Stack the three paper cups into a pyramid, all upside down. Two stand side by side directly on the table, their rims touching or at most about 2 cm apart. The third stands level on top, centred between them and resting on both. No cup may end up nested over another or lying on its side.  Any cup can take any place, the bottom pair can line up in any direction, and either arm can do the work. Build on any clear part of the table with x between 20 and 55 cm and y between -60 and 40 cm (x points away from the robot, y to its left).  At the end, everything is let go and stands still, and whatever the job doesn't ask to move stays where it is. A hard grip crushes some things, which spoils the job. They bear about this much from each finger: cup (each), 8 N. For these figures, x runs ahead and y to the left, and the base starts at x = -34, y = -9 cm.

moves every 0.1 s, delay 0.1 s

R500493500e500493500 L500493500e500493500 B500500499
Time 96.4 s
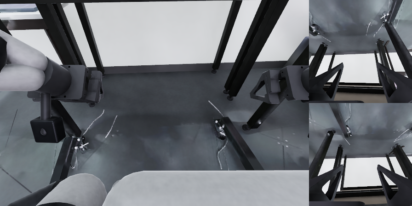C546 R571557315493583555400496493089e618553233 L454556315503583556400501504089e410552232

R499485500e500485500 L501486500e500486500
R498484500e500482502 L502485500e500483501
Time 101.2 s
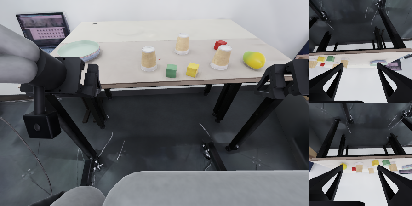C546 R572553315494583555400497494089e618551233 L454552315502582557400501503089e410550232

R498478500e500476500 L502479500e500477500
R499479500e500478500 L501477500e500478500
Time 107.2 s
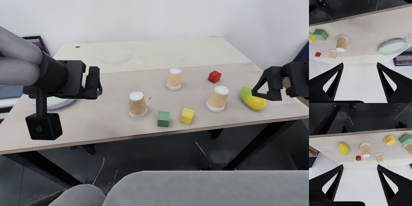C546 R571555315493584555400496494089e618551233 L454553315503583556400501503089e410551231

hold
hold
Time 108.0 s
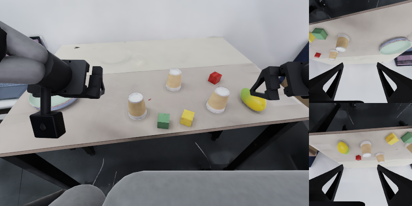C546 R570558319493585553400497491089e619549236 L458556318504585552400501507089e409548236

R490507518498496499476 L520510513494504502476
R489509523497495499476 L523511517493504502476
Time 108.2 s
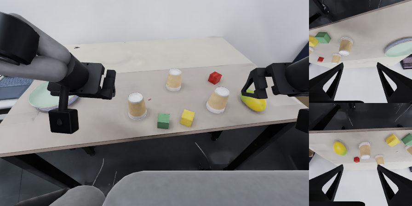C546 R569559321492585552401498489083e620547240 L461558319505587549400500509083e409546241

R488512524496495498489 L526513517492506502489
R487512524497495498500 L526512516492506502500
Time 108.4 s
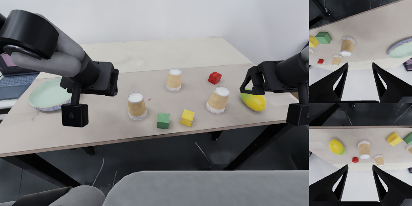C546 R567562327491587549401499485064e620545246 L467562323505590543401500513064e409542248

R487511524497495499500 L525512517493505501500e502465534
R489511522497495499500e502475524 L524512516493505502500e503463531
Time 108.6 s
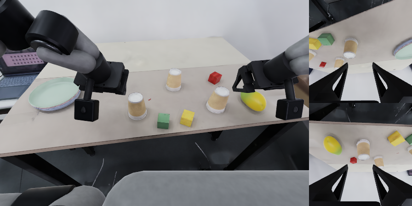C546 R564565332491588547402499482065e620541251 L471566327507593535401501516065e409537255

R492506513498497499500e503478514 L517500509498505503500
R493497511501497498500 L514497509500504502500
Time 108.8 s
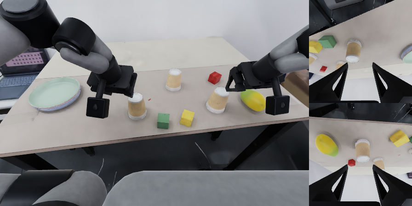C546 R563570335491590542402499480065e620538255 L476567329506594533402499520065e410532260

R493494513502497499500 L512504509497502500500
R495504512 L511506509496501500500
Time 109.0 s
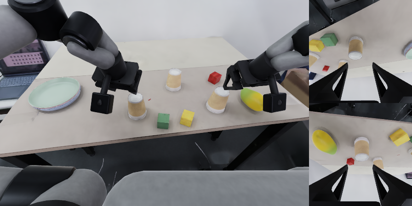C546 R562567338490589544403500477065e620535257 L478567331507594532402500521065e411529263

R495506508498498500500 L510506506497502501500e506482513
R496504507 L507505505498501501500e505483510
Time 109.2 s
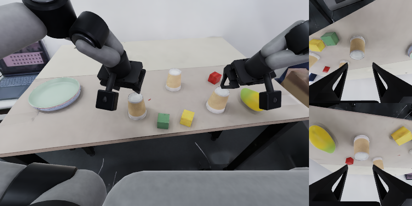C546 R561568340489589543403500476065e620534259 L479569333508596529402501522065e412526266

R497504506 L506500504499502502500
R497504504499499499500e500489505 L507500502
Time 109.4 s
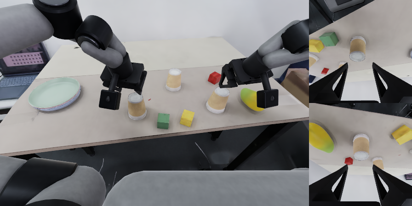C546 R560569341489590543403500475065e619533260 L480570333507596528403500522065e413525267

R498504504e500488505 L506502502
R496498504 L504502504499500500500
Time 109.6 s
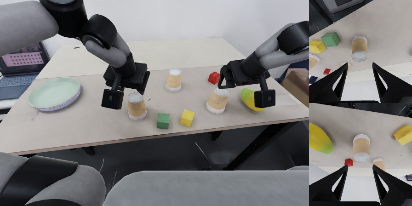C546 R561572342490591540403500476065e619531261 L482570334506596528403499524065e414523269

R496497505501498500500 L505501504498501500500
R498501503 L503501503
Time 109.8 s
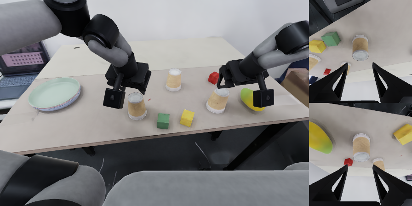C546 R559571342489590542403500474065e619530262 L483570335507596527403500525065e415522270

hold
Le501493500
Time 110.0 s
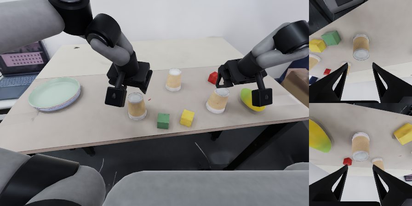C546 R559570343489590542403500474065e619529263 L483570335506596526403500525065e415522271

Le501493500
hold
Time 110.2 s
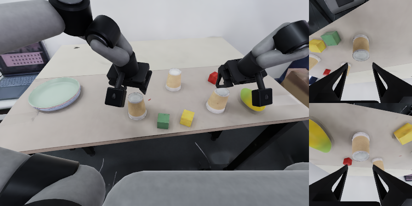C546 R559570343489590542403500474065e619529263 L482572335506597525403500524065e415521271

L502498499
hold
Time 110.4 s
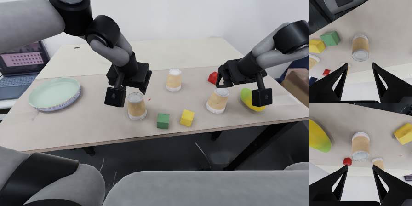C546 R559570343489590542403500474065e619529263 L483571335506597525403500525065e415521271

hold
hold
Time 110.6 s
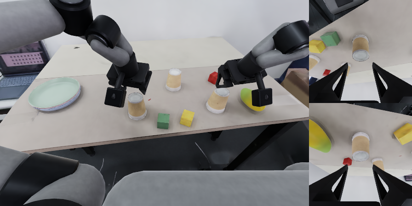C546 R559571343489590542403500474065e619529263 L483571335506596526403500525065e415520271

hold
hold
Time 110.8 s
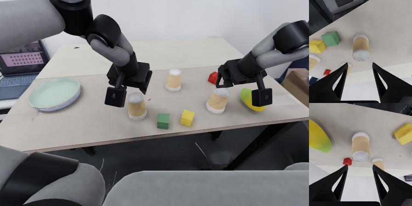C546 R559571343489590542403500474065e619529263 L483571335507596526403500525065e415520271

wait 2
R500505500 L499506500
R499512500 L499513500
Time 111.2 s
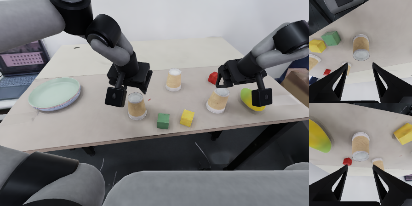C546 R559571343489590542403500474065e619530263 L483571335506596526403500525065e415520271

R499518498 L499518499
R498517497 L500518498
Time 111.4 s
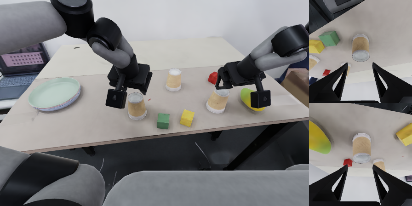C546 R560575344489590542403500475065e619531262 L483574335506596526403499525065e415522271

R498515497 L500515499
R499507499 L500508500
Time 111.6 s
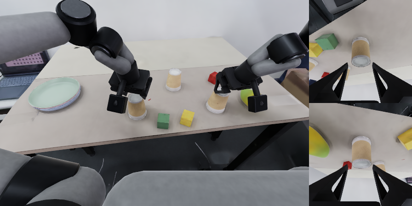C546 R560578343489590541403500474065e619532262 L483578335506596526403499525065e415523271

R499506498500500500495 L500507499500500500495e500496500
R498506499500500500495e501496499 L501507500500500500495e500495500
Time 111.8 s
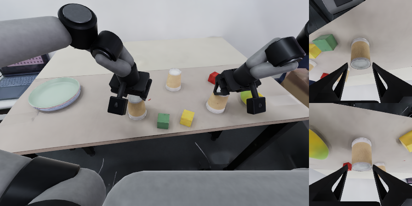C546 R560579343490591541403500475064e619532262 L483579335507596525403500525063e415523271

R498507498e501495499 L499506500
R499504499 L499504502
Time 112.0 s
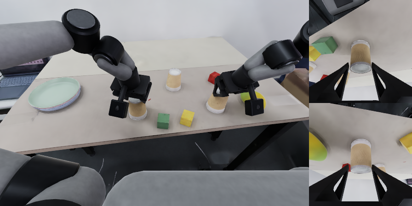C546 R559582342490591539403500474061e619532262 L483581335506597525403500525060e415523271

R499499501 L500504500
R499502500501500500495 L500505500500500500495
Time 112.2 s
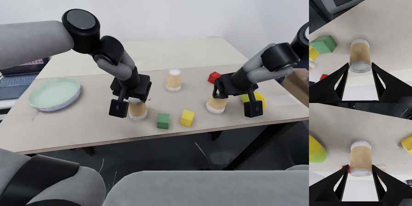C546 R559582343490591540403500474061e619532262 L483581335506596526403499525060e415523271

R499505499501500500495 L500507499500500500495
R499504499 L500506499
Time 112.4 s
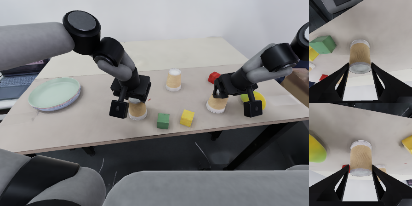C546 R560582343490591541403501474057e619532262 L483582335506596526403499525057e414523271

R499502498500500501495 L500503499499500500495e501496501
R499500499500500501495 L500501500500500500495e501495501
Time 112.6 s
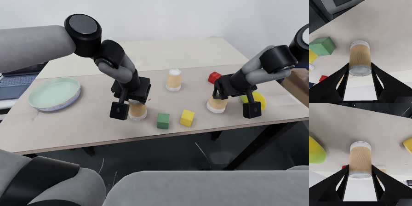C546 R559583343490591541403501474055e619532262 L483583335507596526403500525054e414523271

hold
hold
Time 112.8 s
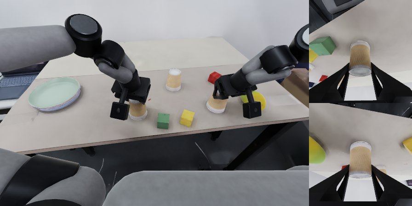C546 R559583343490591541403501474053e619532262 L483583335506596526403500525052e414523271

hold
hold
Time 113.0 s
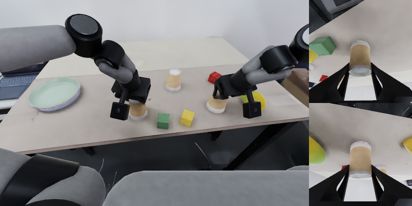C546 R559583343490591541403501474053e619532262 L483583335506596526403500525052e415523271

hold
hold
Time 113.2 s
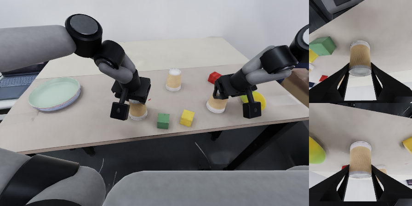C546 R559583343489590541403500474053e619532262 L483583335506596526403500525052e415522271

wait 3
R500493499500500500495 L506489507499494500495
R500487499500500500509 L513477514500488500495
R500481500 L519473521501485500495
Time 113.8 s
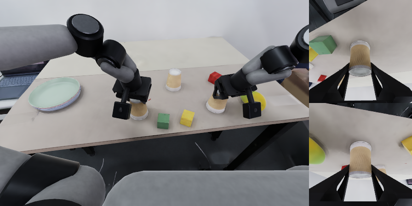C546 R559582342488591541403499474053e619532262 L486581336505597525401501517052e416519273

R502478502 L521475526501484501509
R502481502 L518483521501488501500
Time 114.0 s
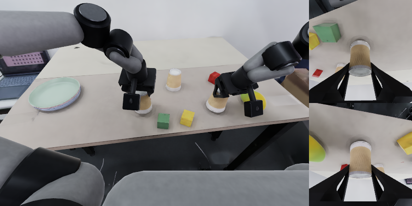C546 R558579342488591540404499473053e619531262 L490577341502597525400501505051e420514277

R504478504 L520490521501489501500
R503477503 L522495522500487500500
